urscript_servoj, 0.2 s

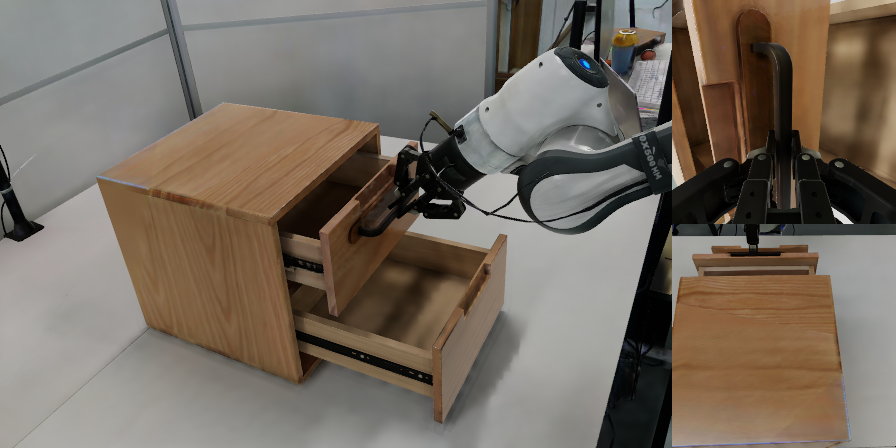R joints 6 -29 -2 -150 -2 167 91, 543 34 273, 71 6 -71, -70 -5 -71, 14. Camera 128 733 765, 52 -67 -53, -82 -56 -9
servoj([0.0982, -0.5081, -0.0422, -2.6214, -0.0421, 2.9086, 1.5878])
rq_move(214)

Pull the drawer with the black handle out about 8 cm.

servoj([0.0961, -0.5358, -0.0396, -2.6406, -0.0418, 2.9002, 1.5897])
rq_move(255)
